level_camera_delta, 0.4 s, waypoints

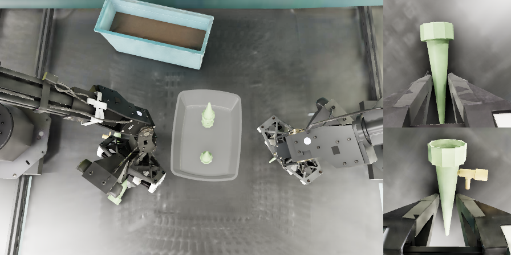R 199 670 103, 16 98 12, 60 0 -80, 16. L -177 671 30, -33 80 -50, -83 0 55, 14. Camera 686, -3 97 24, 100 3 0

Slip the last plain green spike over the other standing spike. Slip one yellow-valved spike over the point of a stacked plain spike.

R500493499500500500484 L501492501500500500486
